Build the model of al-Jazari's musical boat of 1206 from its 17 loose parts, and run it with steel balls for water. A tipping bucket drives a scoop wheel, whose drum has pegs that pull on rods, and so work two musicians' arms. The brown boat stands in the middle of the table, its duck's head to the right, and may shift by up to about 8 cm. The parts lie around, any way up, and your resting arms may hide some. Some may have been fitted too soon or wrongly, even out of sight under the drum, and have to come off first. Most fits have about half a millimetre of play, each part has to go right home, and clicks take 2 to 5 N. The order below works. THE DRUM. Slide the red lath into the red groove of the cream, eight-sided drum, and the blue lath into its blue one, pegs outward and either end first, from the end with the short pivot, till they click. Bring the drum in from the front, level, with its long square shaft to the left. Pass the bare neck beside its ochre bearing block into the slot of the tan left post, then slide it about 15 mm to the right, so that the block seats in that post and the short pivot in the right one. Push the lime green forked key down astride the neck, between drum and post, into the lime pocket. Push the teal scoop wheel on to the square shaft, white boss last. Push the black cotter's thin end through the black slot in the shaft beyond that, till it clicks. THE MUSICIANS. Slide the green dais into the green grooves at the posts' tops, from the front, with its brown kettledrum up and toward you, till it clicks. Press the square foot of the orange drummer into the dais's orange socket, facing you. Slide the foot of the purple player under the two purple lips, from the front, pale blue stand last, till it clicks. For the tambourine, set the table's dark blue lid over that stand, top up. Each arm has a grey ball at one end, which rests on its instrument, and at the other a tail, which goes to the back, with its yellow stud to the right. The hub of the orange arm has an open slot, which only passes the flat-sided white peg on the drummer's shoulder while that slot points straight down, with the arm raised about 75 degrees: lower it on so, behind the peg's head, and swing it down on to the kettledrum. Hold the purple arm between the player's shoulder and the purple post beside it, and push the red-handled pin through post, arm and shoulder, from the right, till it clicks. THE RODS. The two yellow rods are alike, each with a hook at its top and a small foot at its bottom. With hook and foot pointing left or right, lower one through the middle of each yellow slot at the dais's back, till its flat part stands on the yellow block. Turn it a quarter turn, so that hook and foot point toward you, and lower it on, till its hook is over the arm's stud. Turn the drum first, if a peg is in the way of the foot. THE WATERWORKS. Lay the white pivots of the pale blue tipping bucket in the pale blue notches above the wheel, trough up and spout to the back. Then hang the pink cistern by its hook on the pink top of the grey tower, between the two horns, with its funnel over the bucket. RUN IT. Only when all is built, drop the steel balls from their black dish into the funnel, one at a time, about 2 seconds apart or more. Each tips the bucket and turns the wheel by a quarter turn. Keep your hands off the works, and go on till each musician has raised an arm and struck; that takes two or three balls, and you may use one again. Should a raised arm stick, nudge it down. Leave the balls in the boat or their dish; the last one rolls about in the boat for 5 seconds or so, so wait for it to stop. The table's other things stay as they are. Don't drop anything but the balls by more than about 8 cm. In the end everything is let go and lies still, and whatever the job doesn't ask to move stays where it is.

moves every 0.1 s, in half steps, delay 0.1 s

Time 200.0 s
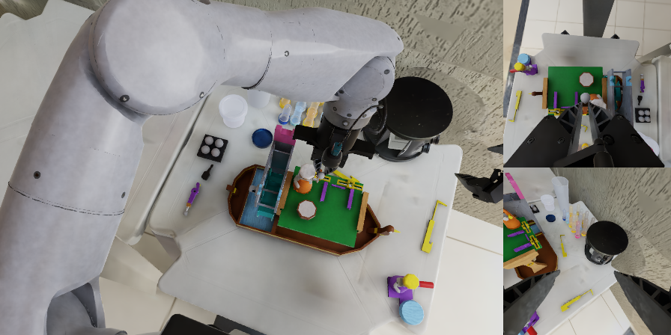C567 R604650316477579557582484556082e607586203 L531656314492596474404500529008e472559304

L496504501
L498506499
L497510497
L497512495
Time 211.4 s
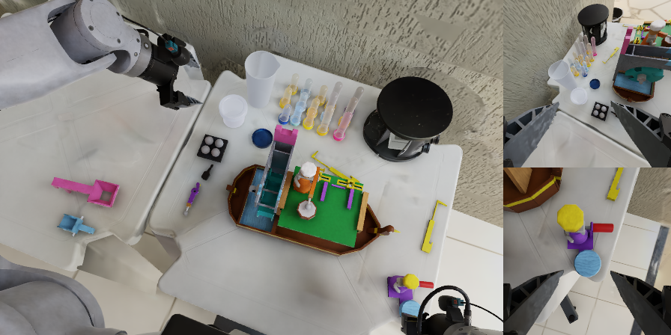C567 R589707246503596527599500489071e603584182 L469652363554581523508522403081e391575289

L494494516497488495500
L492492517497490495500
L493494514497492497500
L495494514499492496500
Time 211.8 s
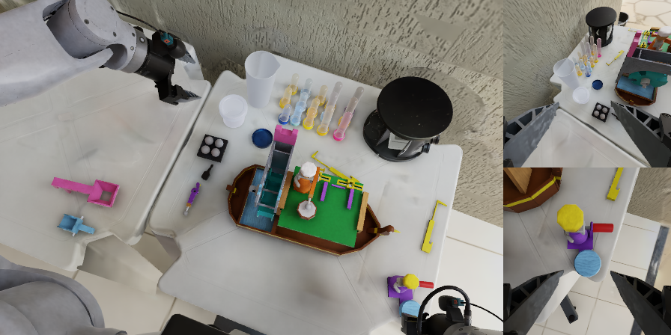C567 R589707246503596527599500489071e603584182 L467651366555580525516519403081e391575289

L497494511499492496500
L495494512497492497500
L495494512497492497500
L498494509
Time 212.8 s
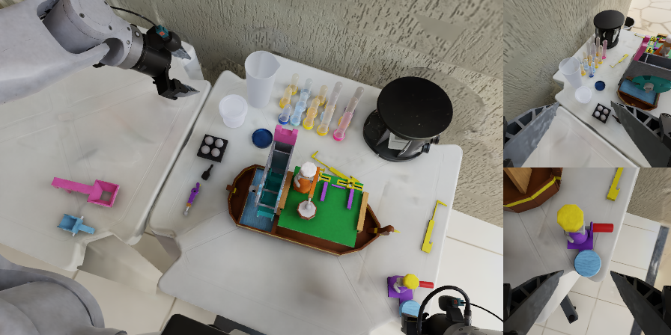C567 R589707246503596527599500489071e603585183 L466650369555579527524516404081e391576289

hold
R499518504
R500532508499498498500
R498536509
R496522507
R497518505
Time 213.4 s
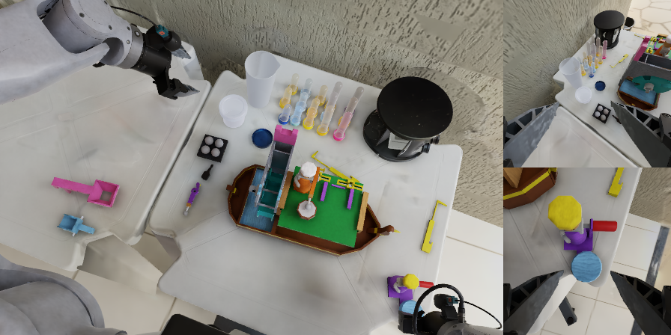C567 R590712247503596526599499489071e604587186 L466650369555579527524516404081e391576289

R499518504
R499518504
R497512505
R497510505
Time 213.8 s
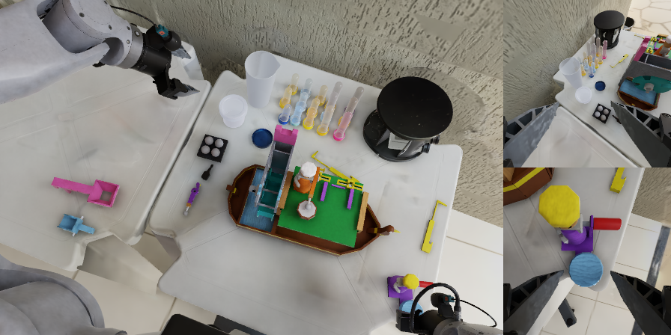C567 R590715248503596526599499489071e604589189 L466650369555579527524516404081e391576289

R499510504
R499512504
R497512505
R497512503
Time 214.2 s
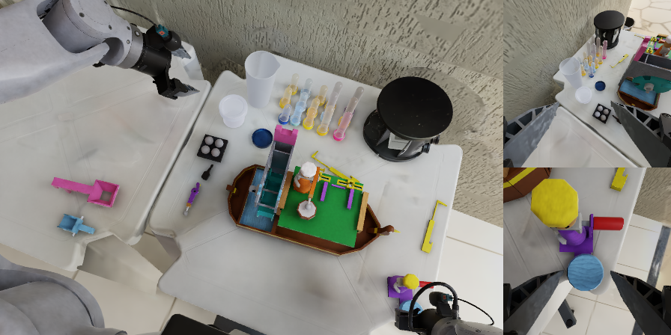C567 R590717249504596526599499489071e605590190 L466650369555579527524516404081e391576289

R497508503
R496504501500500500460
R497502503500500500460
R496500501500500500460
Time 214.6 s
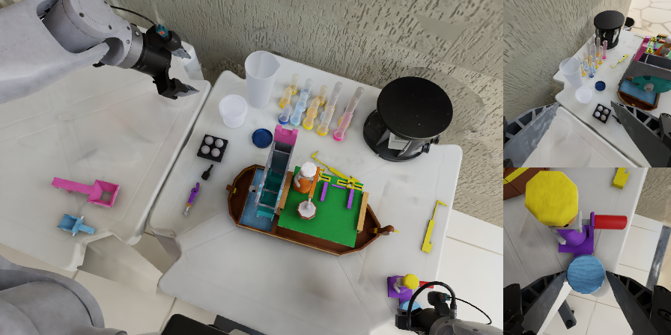C567 R590718249504596526599499489057e605591191 L466650369555579527524516404081e391576289

R497500503500498500460
R497500503501498502460
R496500501501498502460
R500500500
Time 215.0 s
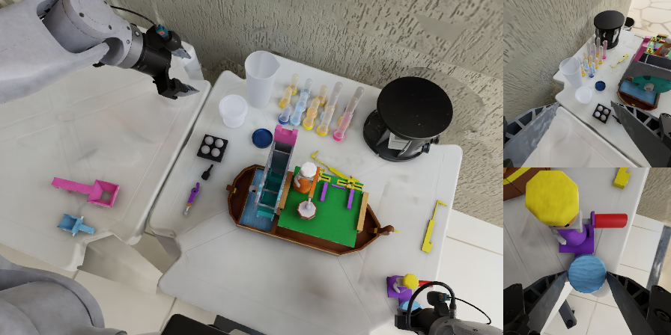C567 R590718249503596526599500489054e605591191 L466650369555579527524516404081e391575289

hold
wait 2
R500488500 L527498485500506506500
R500476500 L552496470499512511500
R503468503 L570492461497518513500
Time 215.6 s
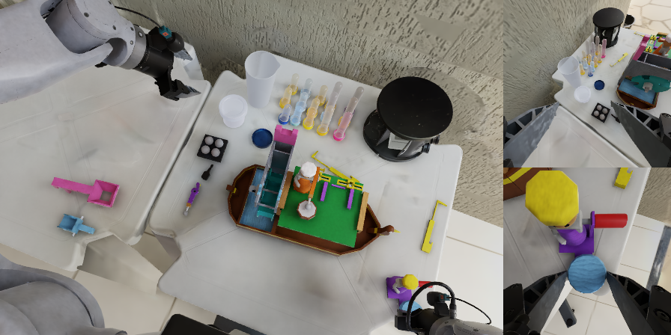C567 R590718249503597526600500490054e605591191 L467650368554580526523516404081e391575289

R505478505 L545496476499512511500
R501474504498502501490 L547492475498512509460
R496464501495500503490 L554492467497512511460
R497456505495500505490 L569486462497516511467
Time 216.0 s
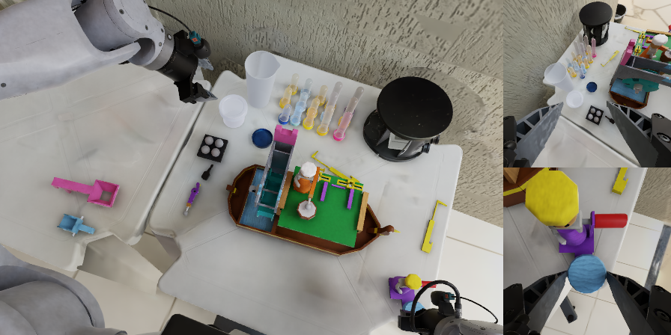C567 R589712248502597524600501490054e604588187 L478649361548585519512515402058e397572294

R502470506 L547490473500512506486
R495458512495504505490 L547492473498512507495
R483440515490504509490 L554492467497512511500
R484428525491502506490 L567486462497516511500
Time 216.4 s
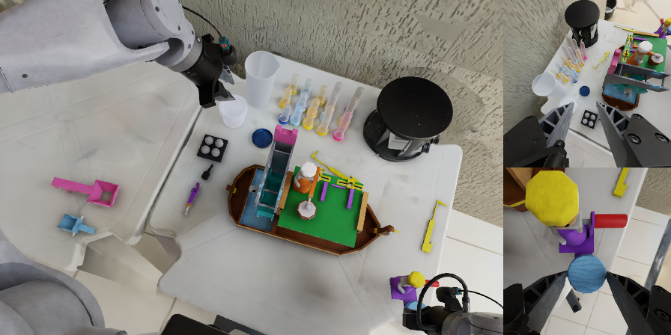C567 R587705248497598518599505489054e603585184 L489647355544589513503513401035e403569299

R490452519495502503490 L545490474498510507500
R493454529499504502490 L545496476498512507500
R488446534496506501490 L556498469495514512500
R485436547496504501490 L568498460495518514500
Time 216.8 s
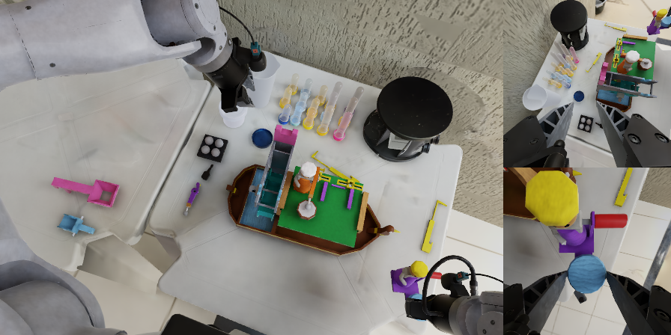C567 R585694252495599512599507486054e603584183 L499645349539592508494511401035e411566303

R488456534 L545500474498512509500e544496518
R488460540502502499490 L538510478496512507500
R482454544498506499490 L541522475492516510500
R478444557 L552524470493520512500
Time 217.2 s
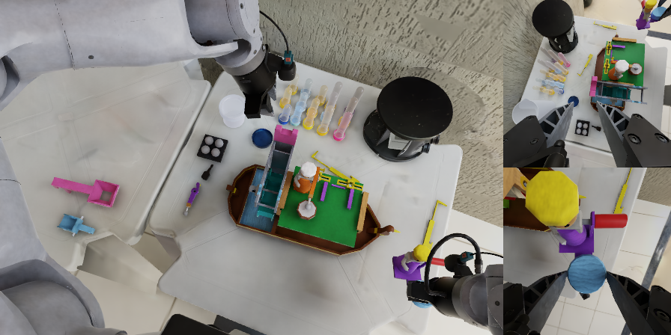C567 R582685258495600508598507482054e604584185 L509646344533594501484507402035e422564307

R484462541502500499490 L532518481496512509500
R479466539501502498490 L518524489496510507500
R470460545499506498490 L513534493496510507500
R461452558503504497490 L516540490496512507500
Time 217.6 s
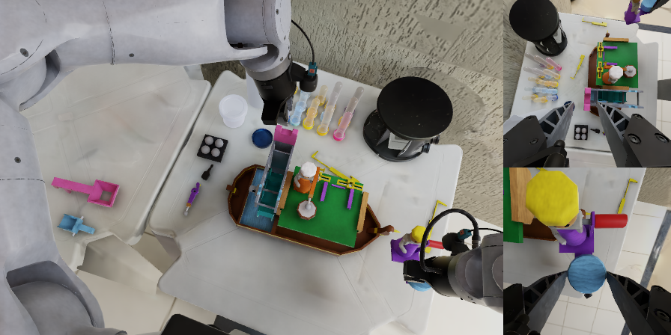C567 R579677266496600507598505478054e605586191 L515649341527596495474503403035e432564310

R473470540 L508528492495508505500
R461478531503502497490 L505528497
R446478531501508496490 L506532498
R438474533503504497490 L507536494
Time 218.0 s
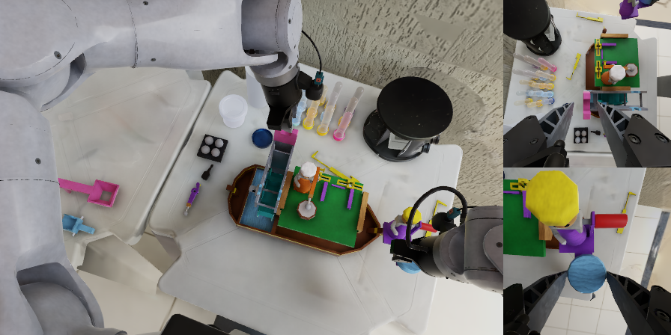C567 R572671273500600508596502474054e607587200 L517655340525597492471500404035e437566311

R438484522505502497490 L509542494
R437492512505502497490 L511548493
R431500504503500497490 L506532492
R433506497501502498490 L500514494
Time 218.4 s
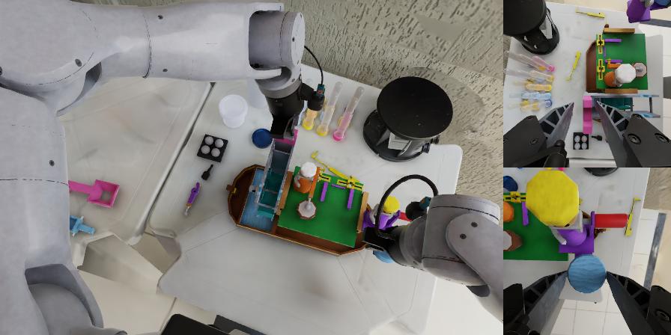C567 R562669277503599511595500470054e607589209 L519661339524597493470500404035e439569312

R432512493504500499490 L499504498
R436514492504500499490 L499504498
R458510490 L499504498
R466510494502498499490 L499504498
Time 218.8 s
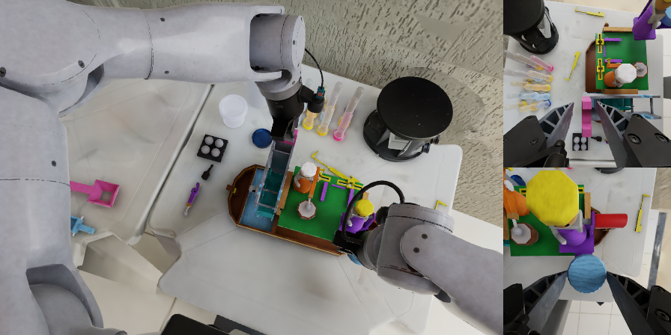C567 R549671276505599513595499468054e605592218 L519663339524597492470500405035e440570312

R467514498505500497490 L499504498
R461516494
R472510495e493492531
R485510504502500499490e495486528
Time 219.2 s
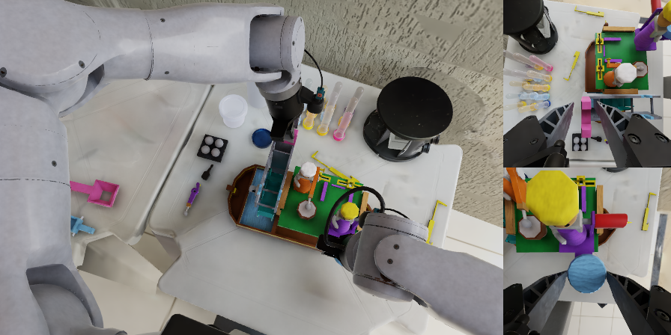C567 R543673276506599515595499468054e604595224 L519663339524597492470500405035e440570312

R493508512
R493508512504500499490
R492508510
R493508506504500499490
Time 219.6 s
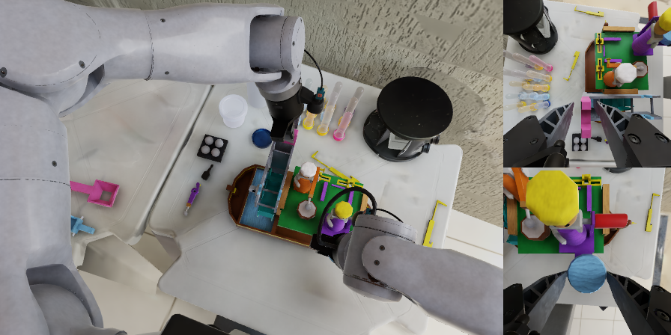C567 R541675278507598517595499468054e603594228 L519663339524597492470500405035e440570312

R496508507e496486517
R493508504e495482522
R497504511504500499490
R498502507
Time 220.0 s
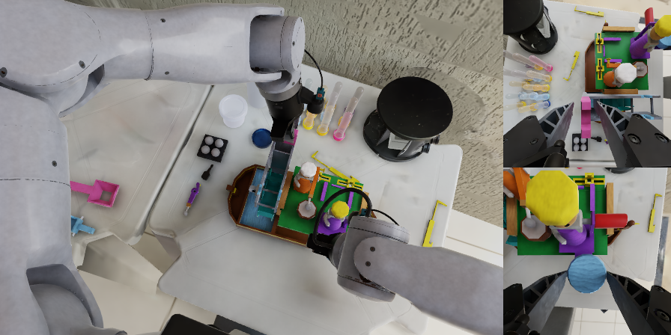C567 R540677279508598519595499468054e602592231 L519663339524597492470499405035e440570312

hold
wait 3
L501500502
L502502501
L500502500500500500465
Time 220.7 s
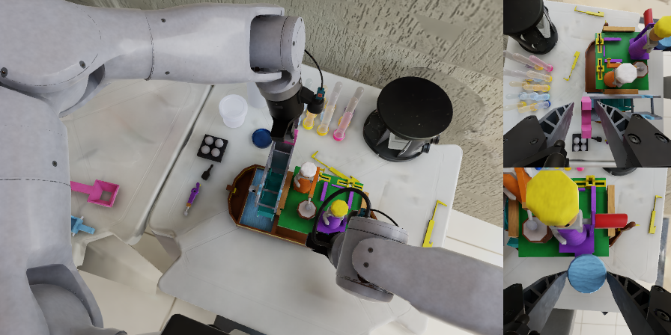C567 R540677279508598520595499468054e602592231 L519663339524597492470500405035e440570312

L500500500500500500465
L500500500500500500480
L501500502500500500487
L501498502500500500487
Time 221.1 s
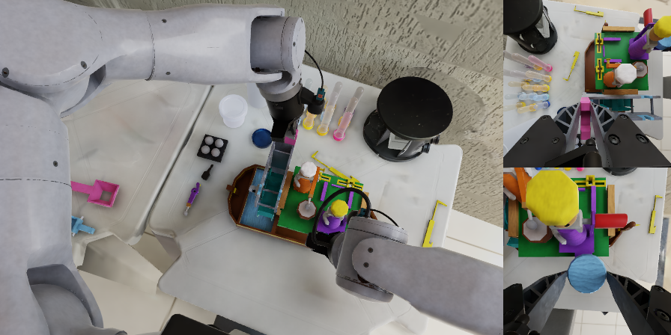C567 R540677279508598520595499468054e602592231 L519663338524597492470499405014e440570312

L501500502500500500487
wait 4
R501502504
R502504508
R502504508
R500504508
R500504508e498488509
R502504506e498484509
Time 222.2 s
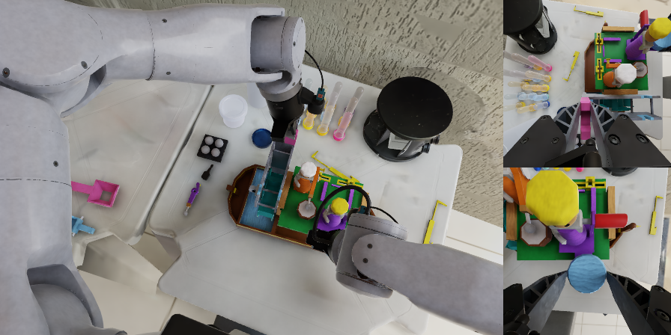C567 R540678280508598520595499467054e602593232 L519663338524597491470499405014e440570312

R503500503
hold
hold
hold
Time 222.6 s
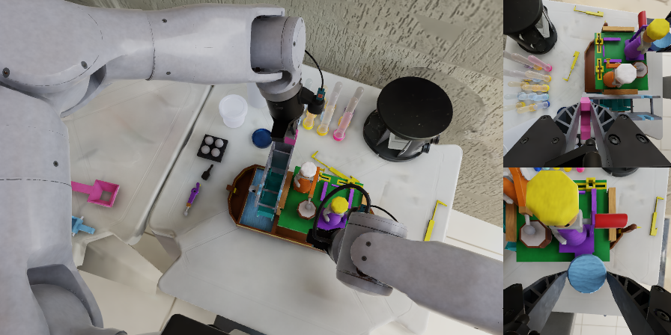C567 R540678281508598520595499468054e602591233 L519663338524597491470499405014e440570312

R501502502
R502502506
R502502508
R502502508
R502502506
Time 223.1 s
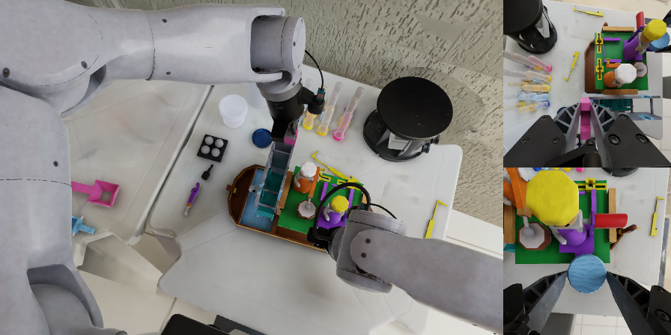C567 R541679282508598520595499467054e602591233 L519663338524597491470499405014e440570312

R502502506
R502502508
R503500510e498486509
R500500508e498484509
